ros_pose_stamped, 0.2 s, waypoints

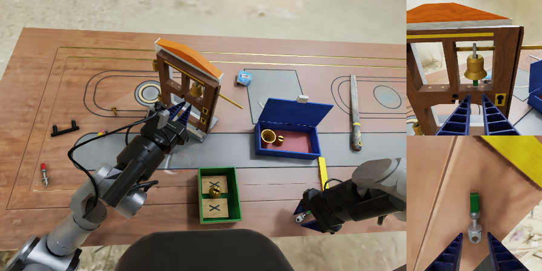R 189 -379 16, -8 15 -99, -89 -45 0, 35. L 480 -23 206, 82 -57 -3, -57 -82 -1, 17. Camera 141 -7 723, 43 -10 -90, -5 -99 9
right_pose: {position: {x: 0.1886, y: -0.3789, z: 0.0160}, orientation: {x: -0.848, y: 0.523, z: 0.073, w: 0.043}}
right_gripper: {position: 0.0351}
left_pose: {position: {x: 0.4797, y: -0.0235, z: 0.2064}, orientation: {x: 0.685, y: -0.216, z: 0.665, w: 0.205}}
left_gripper: {position: 0.0175}

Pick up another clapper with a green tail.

right_pose: {position: {x: 0.1889, y: -0.3794, z: 0.0147}, orientation: {x: -0.848, y: 0.522, z: 0.074, w: 0.046}}
right_gripper: {position: 0.0000}
left_gripper: {position: 0.0172}
